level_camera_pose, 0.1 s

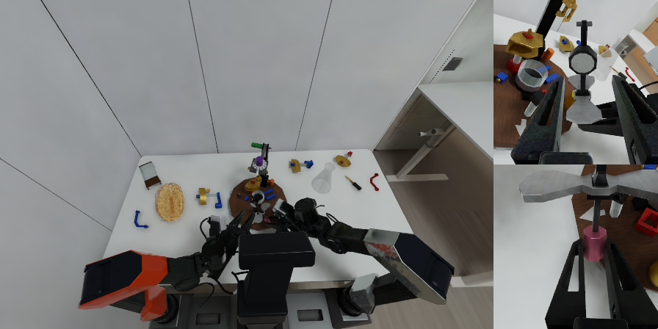R 62 724 306, -75 55 37, 49 9 87, 16. L -12 634 293, 51 8 86, 75 -52 -40, 37. Camera 831, -2 79 62, 100 2 0
R516681327425555537549509587016 L497659323551508586575448460037

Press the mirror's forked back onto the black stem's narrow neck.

R516681327425555537549509587000 L496659323551508586576448460038
